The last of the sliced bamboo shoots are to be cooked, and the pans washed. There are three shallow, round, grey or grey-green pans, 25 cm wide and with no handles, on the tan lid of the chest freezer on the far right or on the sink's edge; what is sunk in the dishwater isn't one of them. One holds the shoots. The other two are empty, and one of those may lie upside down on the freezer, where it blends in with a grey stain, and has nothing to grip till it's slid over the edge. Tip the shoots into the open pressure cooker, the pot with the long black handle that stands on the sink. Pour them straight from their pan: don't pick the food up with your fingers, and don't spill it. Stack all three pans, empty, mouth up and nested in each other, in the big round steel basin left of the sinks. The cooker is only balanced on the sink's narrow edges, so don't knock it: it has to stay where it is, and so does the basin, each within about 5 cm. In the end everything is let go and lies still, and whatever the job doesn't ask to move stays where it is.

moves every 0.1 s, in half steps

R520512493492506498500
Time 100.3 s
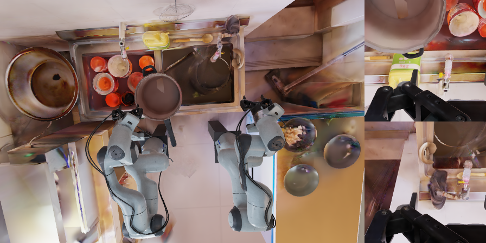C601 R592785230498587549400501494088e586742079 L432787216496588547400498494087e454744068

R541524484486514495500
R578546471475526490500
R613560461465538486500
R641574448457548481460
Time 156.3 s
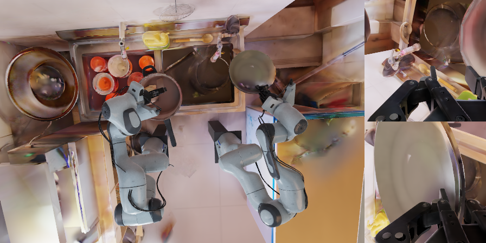C601 R600801240470584545533553422017e623742092 L478787235560577520428564472044e454720104

R293478536532420528490 L557454521511526487500
R290482532534422530490 L535464522509518490500
R286492521536424530490 L521470521507512490500
R285502509538426532490 L515474521504510492500
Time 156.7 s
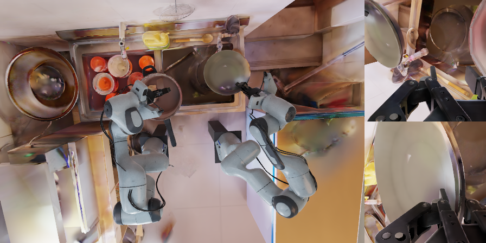C601 R574806243450579535558561447017e638745107 L482785235562576519428565477044e453720105

R300508496536434532490 L515474519504510492500
R316508487534444532490 L515474519504508492500
R354498487530458532490 L511478519502506492500
R384488489526470530490e558554568 L507486512500504494500
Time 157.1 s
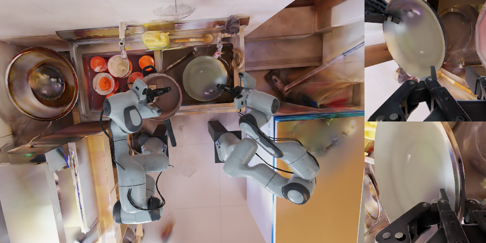C601 R551815241436572525567569473017e648747122 L484782237565574518429568480044e453719106

R424472497521486525490 L504494508
R448458501515496525490
R462448504513502525490
R468444504511504525490 L500500496
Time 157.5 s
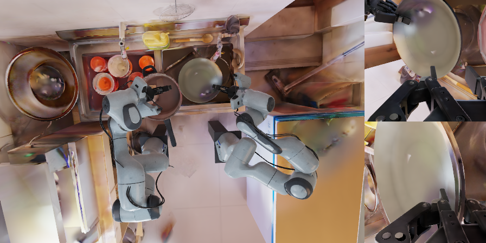C601 R547817241434571523568570480017e650749127 L484782238566573517430568481044e452718109

R468446502511504525490 L500500494
R468446502509504525490 L500500496
R470450500509502523490 L500500496
R476460499505502518490 L500500496
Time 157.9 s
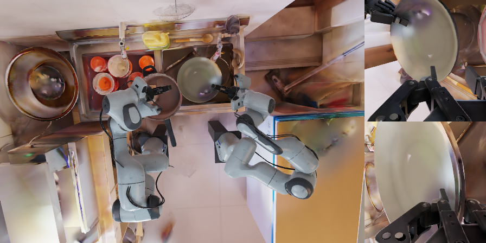C601 R545813241430566526563575481017e652751127 L484782238566573517430568481044e452718109

R484472497503500512490 L500500496
R490486499 L500500496
R496496500 L500500496
L500500496
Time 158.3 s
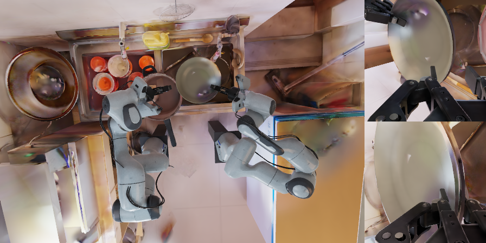C601 R543810240426562527559579482017e654754126 L484781238566573517430568481044e452718108

R502506502 L500500496
R502506502 L500502496
R504506504 L500502496
R504506504 L500504496
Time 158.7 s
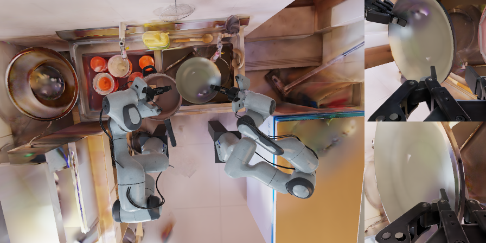C601 R543810240426562527559578482017e653754126 L484781238566573517430568481044e453719108

R504506504
R502504504
R502500504
R502498504
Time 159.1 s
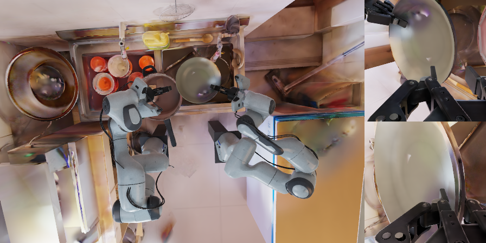C601 R543811241427563527560578482017e653753126 L484782237566573517430568481044e453719108

R502496502
R502496502
R502496502
R500496502 L508518504500500498500
L516536505502500494500
L529568510503500488500
